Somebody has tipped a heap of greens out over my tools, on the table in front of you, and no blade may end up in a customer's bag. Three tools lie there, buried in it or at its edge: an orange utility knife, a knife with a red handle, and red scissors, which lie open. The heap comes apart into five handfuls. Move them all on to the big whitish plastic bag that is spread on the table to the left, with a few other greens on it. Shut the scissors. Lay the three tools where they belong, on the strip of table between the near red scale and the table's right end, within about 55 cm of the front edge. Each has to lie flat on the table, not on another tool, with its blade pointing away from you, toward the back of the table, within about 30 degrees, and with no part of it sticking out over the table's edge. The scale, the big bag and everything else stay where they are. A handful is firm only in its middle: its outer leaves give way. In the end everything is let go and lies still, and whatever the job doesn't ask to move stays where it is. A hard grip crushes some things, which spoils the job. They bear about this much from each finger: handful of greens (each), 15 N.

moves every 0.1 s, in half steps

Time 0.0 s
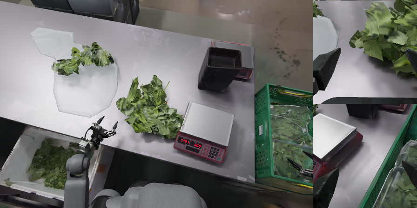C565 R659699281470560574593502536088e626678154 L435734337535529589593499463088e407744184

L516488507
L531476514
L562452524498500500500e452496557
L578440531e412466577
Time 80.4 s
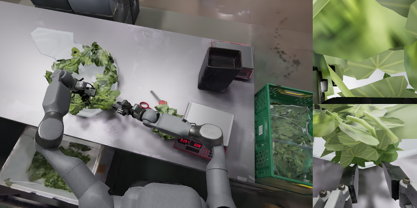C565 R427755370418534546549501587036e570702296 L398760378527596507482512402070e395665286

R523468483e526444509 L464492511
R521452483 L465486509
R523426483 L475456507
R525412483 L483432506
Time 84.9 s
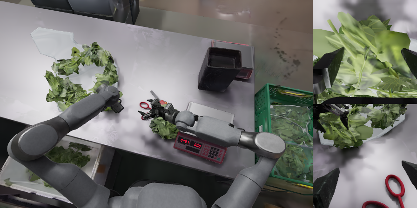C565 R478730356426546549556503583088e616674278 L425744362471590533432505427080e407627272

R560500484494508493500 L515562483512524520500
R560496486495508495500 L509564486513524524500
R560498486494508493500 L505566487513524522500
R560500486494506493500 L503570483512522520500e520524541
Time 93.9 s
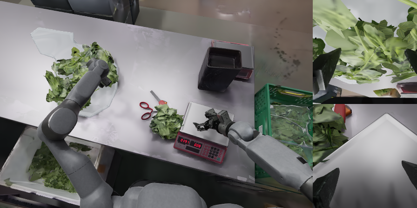C565 R562732336466579550583500556088e624624225 L396732400454582533443501418087e412642290

L567496480497482484500
L563496477497482486500
L567496476495482487500
L569498476495482485500
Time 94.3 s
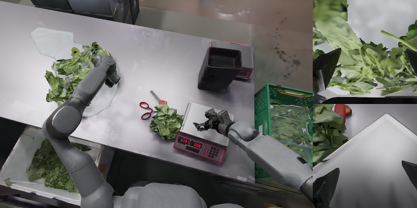C565 R562732336466579550583500556088e624624225 L410733394459588524455503411087e416642291

L545496489498488490500
L542496487498488490500
L557498478496482489500
L569496478495482487500
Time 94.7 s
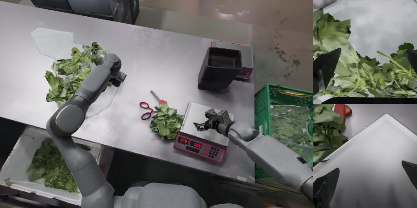C565 R562732336466579550583500556088e624624225 L421733389464592517465503406087e419641293

L547496489498488490500
L542496485498488490500
L555498479495482487500
L571498477495482485500e529486504
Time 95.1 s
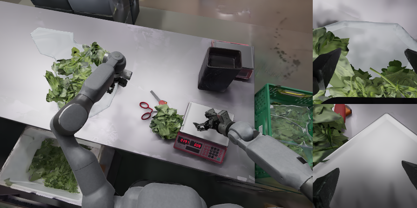C565 R562732336466579550583500556088e624624225 L433733385472595510476503403087e422641294

L546498487498488490500e527482501
L534494487499486494500
L545498479496482491500
L564498475495482487500
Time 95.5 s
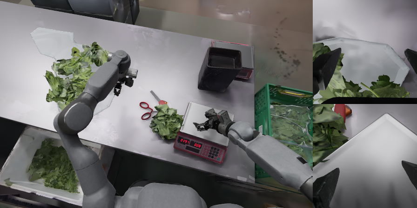C565 R562732336466579550583500556088e624624225 L443733380478597504487501401087e426639295

L544498487498488490500
L544498485500488490500
L559500478499482486500e515482493
L570498474499482484500e517476493
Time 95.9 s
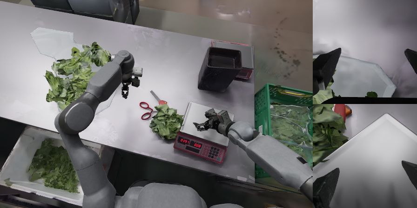C565 R562732336466579550583500556088e624624225 L456733376488599501498501400087e427638294

L534496487501488496500
L535500483503488493500
L553500477504484489500
L568498472505482485500e496476482
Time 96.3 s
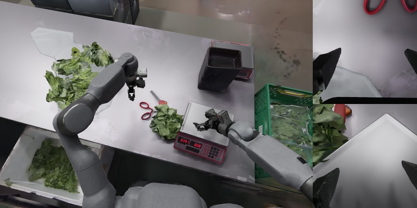C565 R562732336466579550583500556088e624624225 L466733372496600502510502400087e428635293

L547498482504488489500e509474484
L535498483505488493500
L547502478504482491500
L565500470505482487500
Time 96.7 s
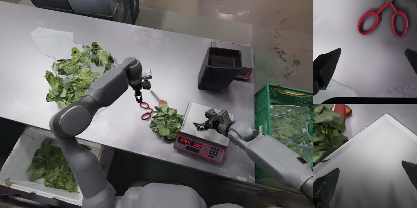C565 R562732336466579550583500556088e624624225 L477733368504600505521504402087e428631290

L547498480504490489500e511474484
L537498482503490493500
L545502481504482491500
L560500472506482489500e537452470
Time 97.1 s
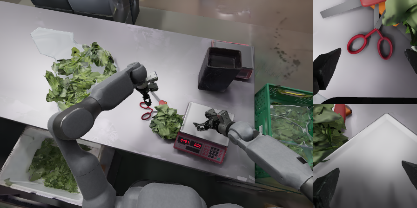C565 R562732336466579550583500556088e624624225 L490732363513599508532503405087e431626287

L531502481505488495500
L529502484503488495500
L547502478504482489500e517476482
L560500472505482487500
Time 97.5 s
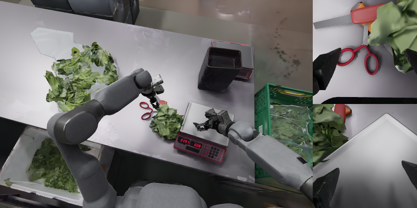C565 R562732336466579550583500556088e624624225 L500732359520597513543503410087e436620283

L533502481505488493500
L539504480503490493500e523480485
L557500478504486489500e535474481
L560502474506484489500
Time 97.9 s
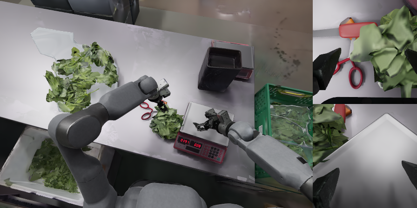C565 R562732336466579550583500556088e624624225 L511732355526595518552502414087e439617280

L533504483503488493500
L537508480503490493500
L546508485506486491500e521488492
L546510476506488491500e519490492
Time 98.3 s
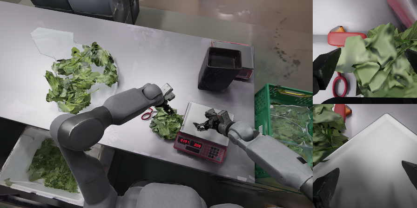C565 R562732336466579550583500556088e624624225 L520734351530592523560500420087e442615279

L535508481505492495500
L524506487503494495500
L523504491503494495500
L517506494504494497500
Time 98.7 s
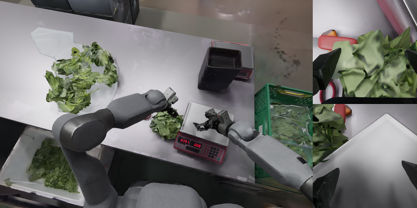C565 R562732336466579550583500556088e624624225 L525735349532591527564500424087e443615279

L517506493504496497500e486512513
L513504493504496497500e477518517
L515506493501496496500
L515506493502496498500
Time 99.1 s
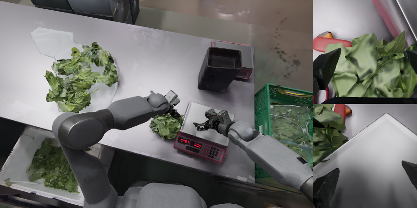C565 R562732336466579550583500556088e624624225 L528736348533590530567500426087e442617281

L513506495504494497500
L509504496e486514511
Le482514512
hold
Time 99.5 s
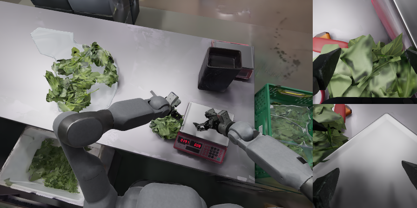C565 R562732336466579550583500556088e624624225 L529737347534589531568500427087e440618282

hold
hold
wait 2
L501520504500500500494
L505540505500500500494
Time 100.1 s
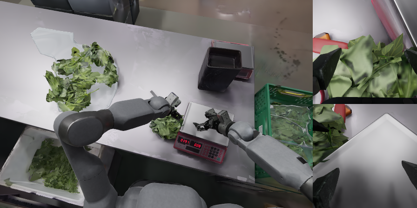C565 R562732336466579550583500556088e624624225 L530739347534589531568500427085e440620284

L505562505498500500489e495548546
L504570509498500502489e490560553
R482500500500484498500 L507564503498500500489
R465500499499468496500 L507554496500500498489
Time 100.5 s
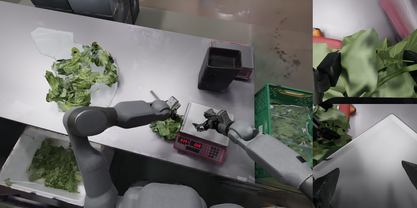C565 R559732335462580547578499563088e624623227 L531751348533589531568500427072e440628291

R458500504499462494500 L484532483498500500489e477526515
R456500505499462494500 L460518465495500505489e459512500
R456500505501462494500 L459502457493500506489
R456502505501462494500 L458500453495500507489
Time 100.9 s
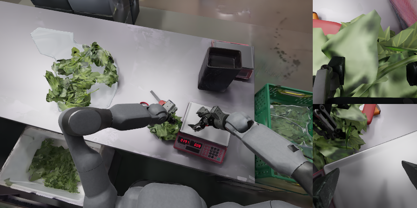C565 R549732335454582535557497582088e619622235 L524754343531591529568500427058e434630291

R456502505499460494500 L454500454495500505491
R456502505499460494500 L451504451493500506494
R456500507499462494500 L450506453493500507500
R454500505499462494500 L449508451493500507500
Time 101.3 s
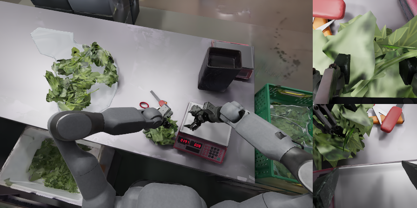C565 R540732334449584520532496595088e613621245 L516753335528592527568501427051e429627287

R455500507499460494500 L447506451493500507500
R454502505499460494500 L445506452493500507500
R451502508499462494500 L450498453493500507500
R444502505499462494500 L450492455493498507500
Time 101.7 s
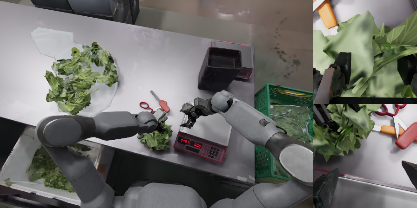C565 R530732334449586505504496600088e604621256 L507752326524594523568501426051e423623281

R444504505501462496500 L463466467491498508537e500456451
R446506505501462496500 L472444475490500510537e517444443
R468506504499476496500 L487454497497500507529
R475506505499480496500 L478462492499498504511
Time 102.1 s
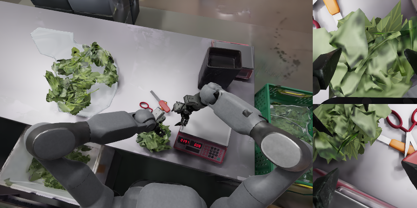C565 R521733334452588494481497598088e596622265 L502744321519596518568501426087e424616272

R478506504499478496500 L461464469495498507500e502460440
R470508504499474496500 L456456462495500507500e503450422
R480506504500484498500 L467474478
R482506504500484498500 L464482475497498505500
